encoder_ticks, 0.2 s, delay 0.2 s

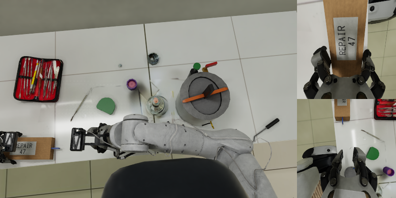R joints -39 -82 20 -103 -44 -4 68, 287 195 139, 8 67 -74, 99 -10 1, 31. L joints 51 -16 -33 -59 134 -51 68, 293 524 25, -5 -47 -88, -100 10 0, 98. Camera 188 6 993, 26 -3 -97, -10 -100 0
1608,1111,2280,875,1544,2002,2827,31,2631,1868,1670,1381,3578,1472,2827,98

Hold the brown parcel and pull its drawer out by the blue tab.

1587,1057,2233,978,1497,1992,2760,30,2684,1917,1624,1212,3437,1399,2674,90
